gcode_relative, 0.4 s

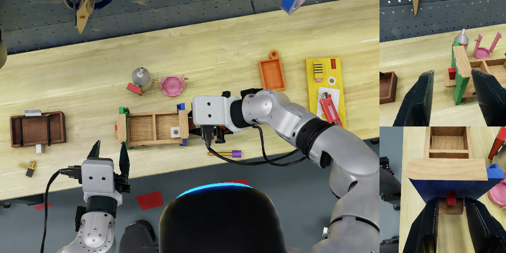R 268 8 73, 4 76 -64, 100 -4 1, 26. L 232 158 127, 91 -14 -39, -16 -99 0, 39. Camera 103 32 1029, 17 -2 -99, -11 -99 0

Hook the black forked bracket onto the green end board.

T1 G91 G1 X0.0 Y0.0 Z0.0 A0.0 B0.0 C0.0 S26.7
T2 G91 G1 X12.3 Y51.4 Z-21.9 A1.2 B2.5 C2.0 S41.8
